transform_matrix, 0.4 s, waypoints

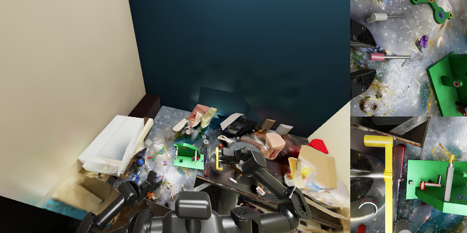R 433 -299 177, 27 32 -91, 96 -17 22, 12. L 344 211 43, 57 -35 -75, -54 -84 -2, 38. Camera -75 76 1192, 70 -1 -71, -2 -100 0
right matrix: 0.082 0.960 0.268 0.433 0.931 -0.170 0.323 -0.299 0.356 0.223 -0.908 0.177; gripper: 0.012
left matrix: 0.627 -0.535 0.566 0.344 -0.409 -0.844 -0.346 0.211 0.663 -0.015 -0.748 0.043; gripper: 0.038

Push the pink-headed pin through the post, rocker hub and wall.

right gripper: 0.000
left matrix: 0.618 -0.536 0.576 0.362 -0.412 -0.844 -0.343 0.205 0.670 -0.025 -0.742 0.022
